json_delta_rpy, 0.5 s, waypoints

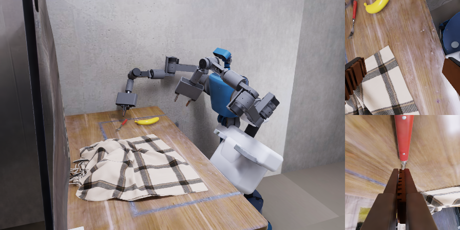R 637 -266 65, 35 52 -78, -84 55 -1, 0. L 362 101 234, 22 -50 -84, -87 28 -40, 68. Camera 994 1676 771, -32 -88 -34, -94 34 0

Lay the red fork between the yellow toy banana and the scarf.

{"right": {"position": {"x": -0.5, "y": -0.5, "z": -15.7}, "rotation": {"roll": 0.0, "pitch": 0.6, "yaw": 0.7}, "grip": 0.54}, "left": {"position": {"x": 0.0, "y": -0.1, "z": 0.0}, "rotation": {"roll": 0.1, "pitch": 0.1, "yaw": 0.1}, "grip": 1.00}}
